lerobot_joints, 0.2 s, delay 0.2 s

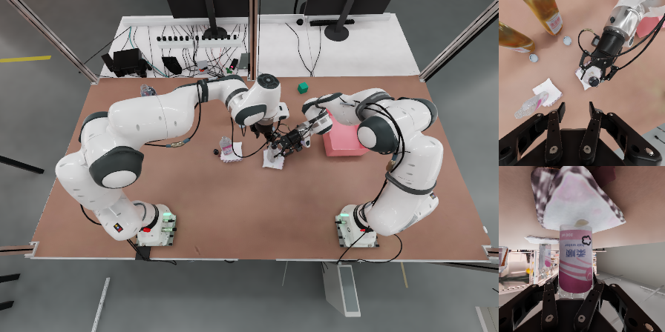R joints 27 35 -3 -120 81 95 24, 344 -92 118, -51 84 -19, -86 -52 0, 65. L joints -46 21 -16 -93 5 114 -28, 342 -37 264, -1 -2 -100, -55 -83 2, 55. Camera -96 14 1051, 36 1 -93, 0 -100 -1
{"right_j1.pos": 26.6, "right_j2.pos": 35.4, "right_j3.pos": -3.3, "right_j4.pos": -120.2, "right_j5.pos": 80.8, "right_j6.pos": 95.4, "right_j7.pos": 24.3, "right_grip.pos": 74, "left_j1.pos": -46.2, "left_j2.pos": 21.5, "left_j3.pos": -15.7, "left_j4.pos": -93.4, "left_j5.pos": 5.2, "left_j6.pos": 113.6, "left_j7.pos": -28.5, "left_grip.pos": 62}

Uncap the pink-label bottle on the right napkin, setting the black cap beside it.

{"right_j1.pos": 25.9, "right_j2.pos": 37.1, "right_j3.pos": -3.1, "right_j4.pos": -119.1, "right_j5.pos": 80.9, "right_j6.pos": 94.1, "right_j7.pos": 23.8, "right_grip.pos": 29, "left_j1.pos": -49.7, "left_j2.pos": 31.8, "left_j3.pos": -15.2, "left_j4.pos": -80.3, "left_j5.pos": 8.0, "left_j6.pos": 110.0, "left_j7.pos": -31.3, "left_grip.pos": 62}
